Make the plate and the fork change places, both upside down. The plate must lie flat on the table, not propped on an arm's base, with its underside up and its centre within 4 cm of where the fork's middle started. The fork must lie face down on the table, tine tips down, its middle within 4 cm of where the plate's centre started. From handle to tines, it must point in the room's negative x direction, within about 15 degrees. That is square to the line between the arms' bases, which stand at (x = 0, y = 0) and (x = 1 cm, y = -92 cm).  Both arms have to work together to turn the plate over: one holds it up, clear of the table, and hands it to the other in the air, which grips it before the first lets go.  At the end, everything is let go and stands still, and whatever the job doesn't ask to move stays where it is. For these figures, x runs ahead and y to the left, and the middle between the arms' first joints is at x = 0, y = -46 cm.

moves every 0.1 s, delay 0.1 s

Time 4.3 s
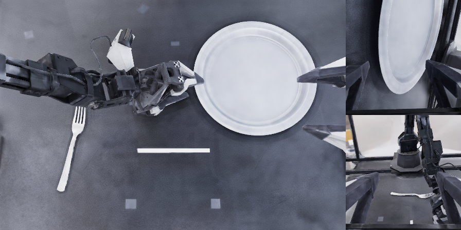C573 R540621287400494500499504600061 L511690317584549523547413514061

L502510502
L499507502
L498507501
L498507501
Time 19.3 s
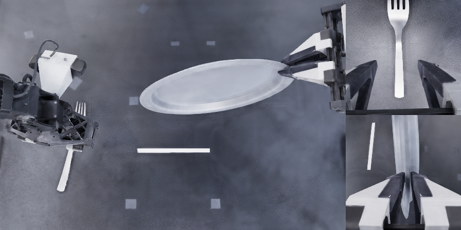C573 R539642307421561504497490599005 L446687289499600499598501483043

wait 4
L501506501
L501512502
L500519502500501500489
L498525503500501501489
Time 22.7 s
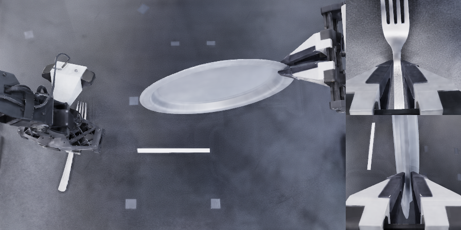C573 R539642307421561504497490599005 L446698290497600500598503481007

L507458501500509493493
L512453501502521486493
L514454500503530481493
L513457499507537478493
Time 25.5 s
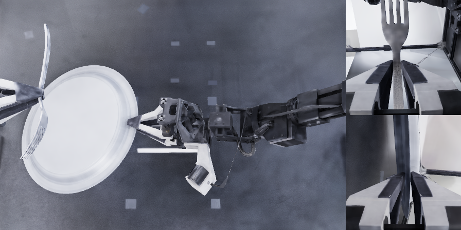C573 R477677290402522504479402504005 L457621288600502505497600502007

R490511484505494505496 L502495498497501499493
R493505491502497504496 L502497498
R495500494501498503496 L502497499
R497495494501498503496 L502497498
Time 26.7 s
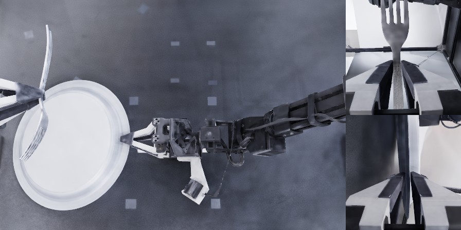C573 R474683287402518501482402499005 L457620288600502504498600499007

R499493499
R500495501
R500497501
hold
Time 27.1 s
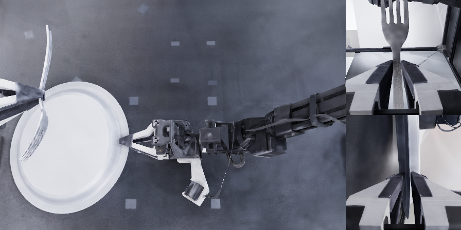C573 R474681286401517500483401499005 L457620288600502504498600500007

hold
hold
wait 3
R500502500500500498540
R499503500500500497540
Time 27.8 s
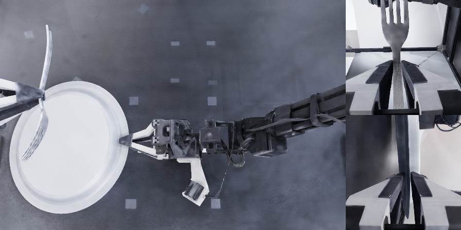C573 R474681286401517500483402499014 L457620288600502504498600499007

R497507500500500492540
R495511500500500488527
R493514500499500484514
R492516500499500482505
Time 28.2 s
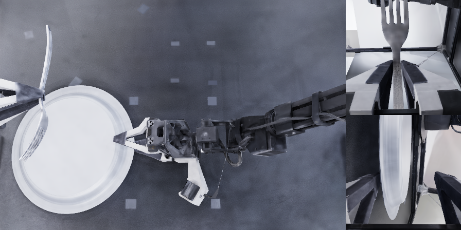C573 R473685286405531500469405499060 L457620288600502504498600500007

R493514500499500483500
R495512500499500485500
R503506500499501490500
R510501500500501496500
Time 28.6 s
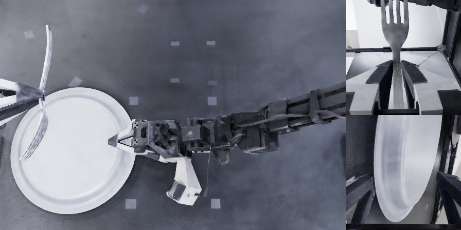C573 R472690286412548500452412499061 L457620288600502504498600499007

R518489499
R527483498
R520463498500500503500
R510450499500500505500
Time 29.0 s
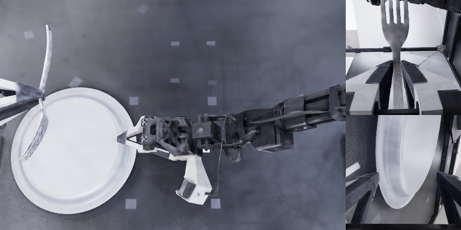C573 R478682287412547501453412500061 L457620288600502504498600499007

R494442501500501509500
R483440505500501513500
R476436506500502516500
R474431510500503517500
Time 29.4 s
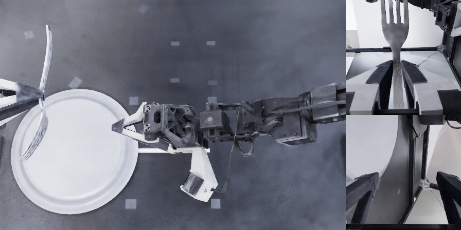C573 R475662287406534502466406500061 L457620288600502504498600499007

R477427512500503518500
R480426513500503518500
R485426514500503518500
R488426514501503518500
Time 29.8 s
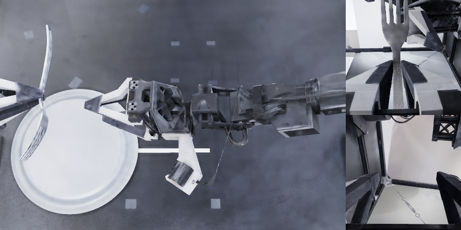C573 R468637290401515504485401500061 L457620288600502504498600499007

R491440511501503514500
R494455511500503510500
R496475507500502506500
R497488505500501503500
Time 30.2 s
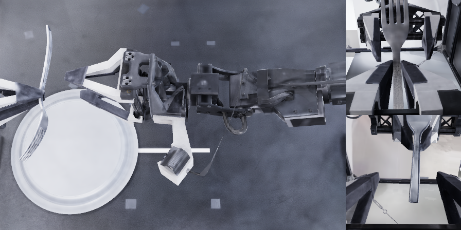C573 R466621292400502506498400500061 L457620288600502504498600499007

R498494505
R498495505
R498496505
R498495504
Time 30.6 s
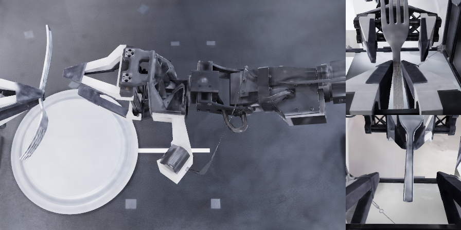C573 R466621293400501507499400499061 L457620288600502504498600499007

R498497503
R499498502
hold
R499502501
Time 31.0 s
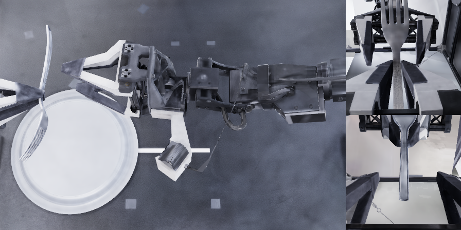C573 R466619293400500507500400500061 L457620288600502504498600499007

R499502501
R499502500
R499503500
hold
R499503500
R499503500
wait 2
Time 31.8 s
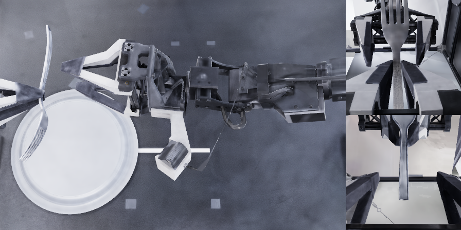C573 R466619294400500507500400500061 L457620288600502504498600499007

hold
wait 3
R496501502
R492500503
R484502507498500500500
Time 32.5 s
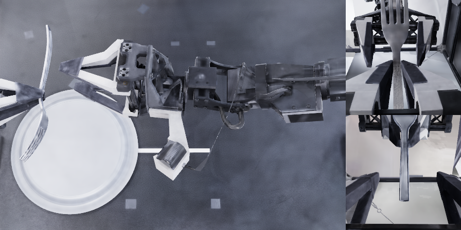C573 R464619294400500507500400500061 L457620288600502504498600499007

R479504509
R478503508498500500476
R479502506499500500476
R485500503500500500486
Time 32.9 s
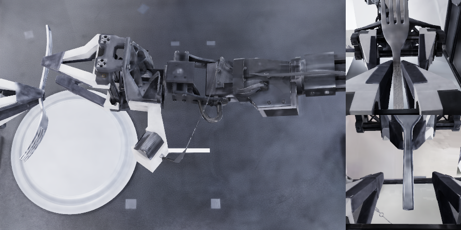C573 R457621297400500507500400503039 L457620288600502504498600499007

R489500500
R494499500
R498498500
R500498500
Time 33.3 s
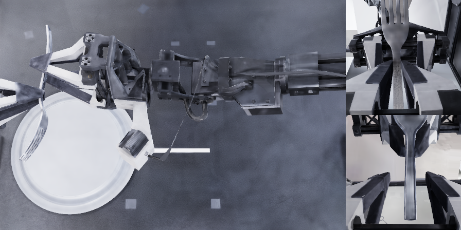C573 R454621297400500507500400502037 L457620288600502504498600499007

hold
R500499500500500500463
R501498500500500500463
R500499500500500500478
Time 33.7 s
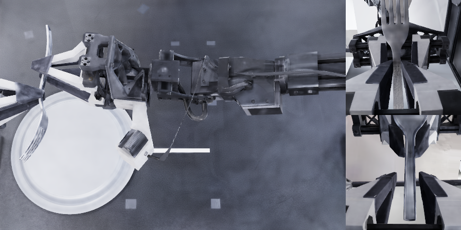C573 R454621297400500507500400502009 L457620288600502504498600499007

R501501500500500500493
R501501500500500500493
R501500500500500500493
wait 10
L500499500501500500519
L500499500500500499519
L500500500500500500514
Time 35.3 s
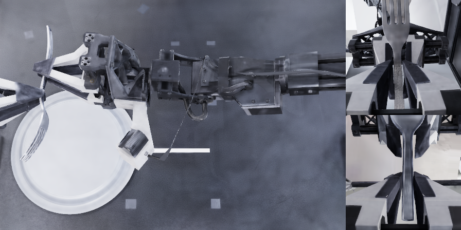C573 R454621297400500507500400502009 L457620288600502504499600500023

R500497500
R500497500
R500497500
R500497500
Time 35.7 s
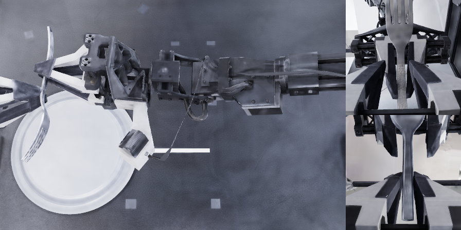C573 R454621297400500507500400502009 L457620288600502504498600500025

R505498500 L500501500500500500535
R510498499 L499500500500500500535
R518508505501501496493 L500501500500500500522
R523516510502503492493 L500501500500500500505
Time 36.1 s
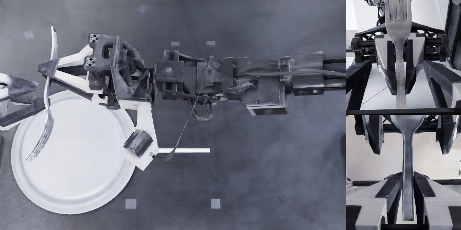C573 R457622297400501507499400502009 L457620288600502504498600500059

R523532521504505485493
R521544528505505479493
R522555535505506475493
R526559538506506473493
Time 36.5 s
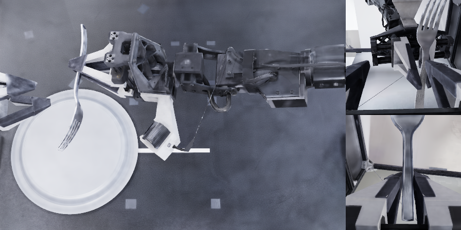C573 R465634306404522514477403497009 L457620288600501504499600500059

R531561538504505472493
R535560536503505472493
R542558534502504471493
R547558532502503470493
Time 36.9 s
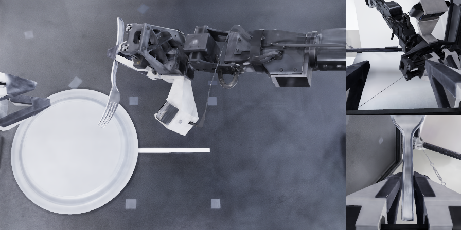C573 R477654319417552521446416495009 L457620288600501504499600500059

R553555530501502470493
R558555529499501470493
R563551524497501470493
R565549518495501470493
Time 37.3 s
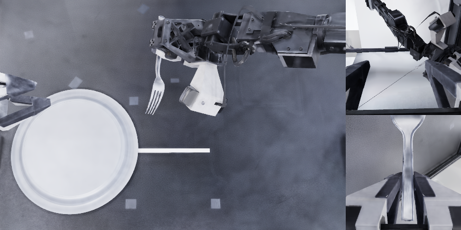C573 R496672330441577523420440496009 L457620288600501504499600500059

R568544510493499470493
R572542506492498469493
R574536500489498470493
R577533498488498470493
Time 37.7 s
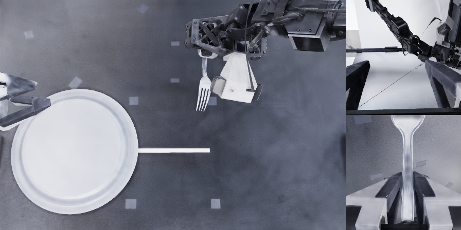C573 R519685333471595515404471500009 L457620288600501504499600500059

R570529495487497474493
R562526493488497477493
R542527494491498485493
R526529495494498490493
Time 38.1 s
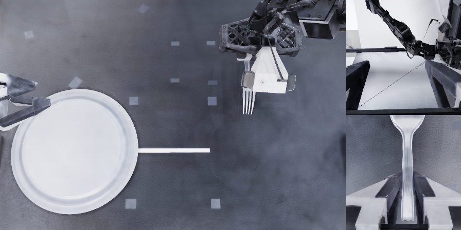C573 R539692333495600503400495500009 L457620288600501504499600500059

R514526496496498494493
R509522495497499496493
R508517495498499496493
R507513496498498496493
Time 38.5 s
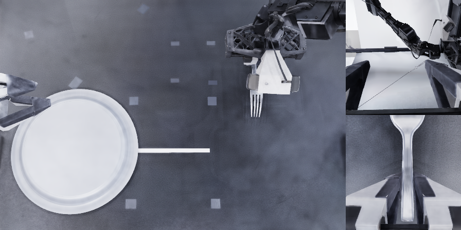C573 R541696333497600502400497500009 L457620288600501504499600500059

R507511495498498496493
R507510495498498496493
R507510495498499496493
R507510496498499496493
R505507497498499498493
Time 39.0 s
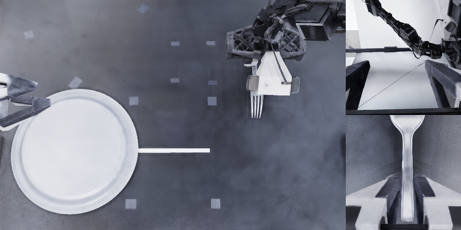C573 R542698333498600501400498500009 L457620288600501504499600500059

R504505497
R501502498
hold
hold
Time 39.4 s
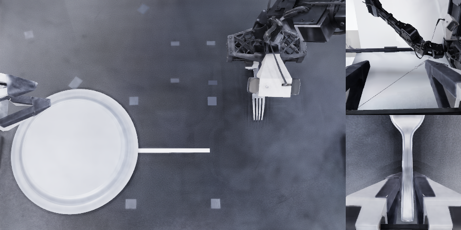C573 R543699332500600500400500500009 L457620288600501504499600500059

hold
hold
R500500500500500499523
R500500500500500500523
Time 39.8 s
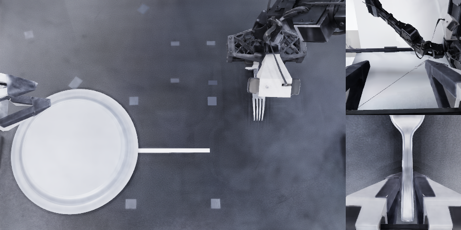C573 R543699332500600500400500499013 L457620288600502504498600500059

R500499501500500500517
hold
hold
hold
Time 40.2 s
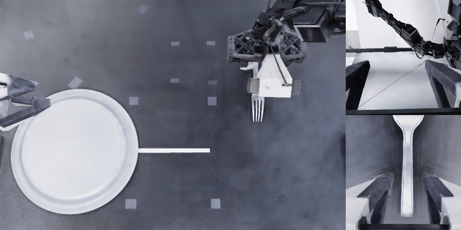C573 R543699332500600500400500499030 L457620288600502504498600500059

hold
R499492501
R499484501
R502467500
R505454498
R514450492
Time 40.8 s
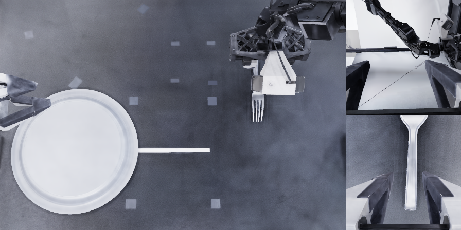C573 R545691331502600499400502499030 L457620288600502504498600500059

R521452487
R520464487
R518476488
R510489493
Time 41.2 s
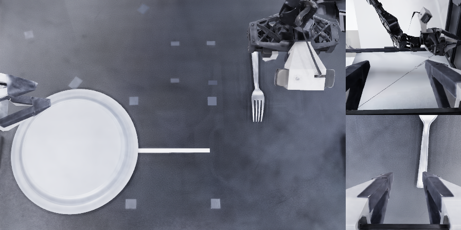C573 R551677327500600500400500499030 L457620288600502504498600500059

R505496496
R502499499
hold
hold
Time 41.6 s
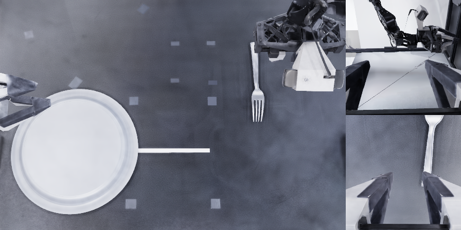C573 R552676326500600500400500499030 L457620288600502504498600500059

hold
hold
hold
hold
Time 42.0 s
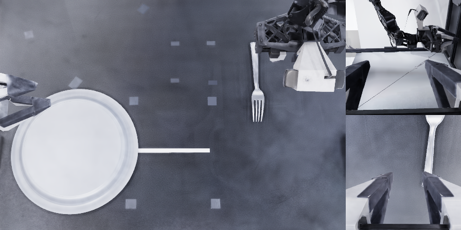C573 R552676326500600500400500499030 L457620288600502504498600500059

hold
hold
hold
hold
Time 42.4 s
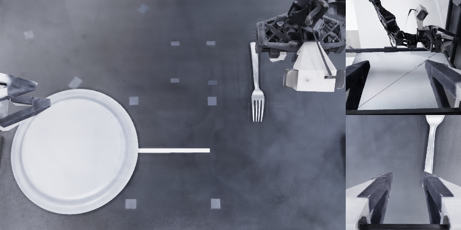C573 R552676326500600500400500499030 L457620288600502504498600500059

hold
hold
hold
hold
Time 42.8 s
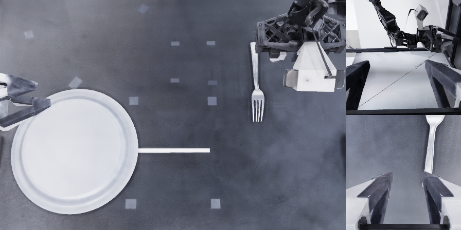C573 R552676326500600500400500499030 L457620288600502504498600500059

done
